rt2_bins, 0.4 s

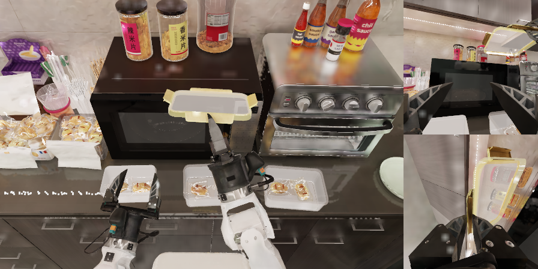R 451 -13 394, 75 34 57, 61 -1 -79, 5. L 410 168 218, 95 -14 27, -16 -99 5, 76. Camera 0 3 854, 66 1 -75, 2 -100 1

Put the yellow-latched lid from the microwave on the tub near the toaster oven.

0 99 115 120 128 119 128 255 131 113 123 128 143 114 0
